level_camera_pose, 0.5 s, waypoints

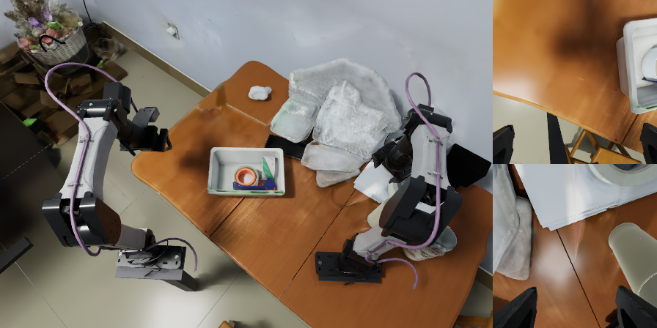R 423 783 399, -1 100 -1, 52 -1 -85, 56. L -276 725 460, 26 93 24, 96 -23 -17, 88. Camera 959, 0 88 48, 100 0 0
R606696350499600499552499415056 L431681365526593524596477483088

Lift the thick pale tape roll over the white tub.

R642707341502600502517502402056 L431681365526593524596477483089
